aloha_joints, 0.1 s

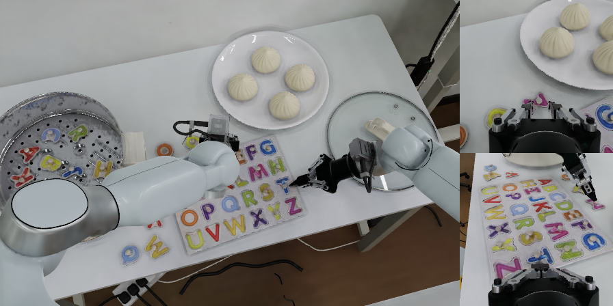R joints -30 36 -28 71 27 4 -52, 462 -221 14, 18 69 -70, 97 -24 1, 0. L joints 166 85 -90 -66 -121 6 -36, 628 -88 37, 58 -22 -79, -35 -94 0, 25. Camera 118 33 1071, 40 -11 -91, -26 -96 0
[2.898, 1.487, -1.563, -1.150, -2.115, 0.100, -0.632, 0.30, -0.528, 0.624, -0.480, 1.232, 0.463, 0.065, -0.911, 0.00]

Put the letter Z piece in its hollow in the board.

[2.916, 1.514, -1.560, -1.079, -2.115, 0.121, -0.598, 0.30, -0.528, 0.624, -0.482, 1.232, 0.461, 0.059, -0.911, 0.00]
